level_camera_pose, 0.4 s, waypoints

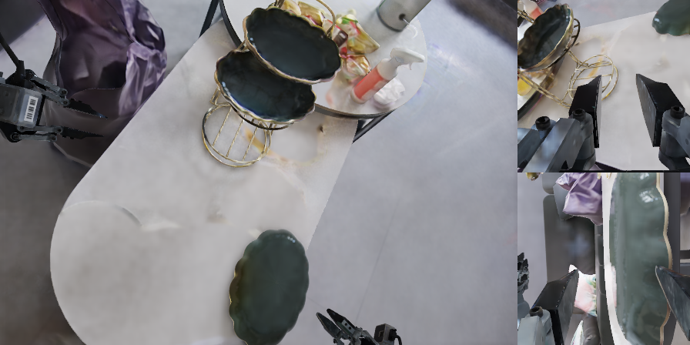R 447 786 68, -73 12 68, 13 99 -4, 59. L -35 557 296, 90 42 14, -8 45 -89, 25. Camera 842, 33 86 40, 93 -35 0
R612696267427512568513599496059 L491639324590542514492545411025

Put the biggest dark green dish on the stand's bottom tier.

R608705270428511568511599495058 L491639324590542514493545411026
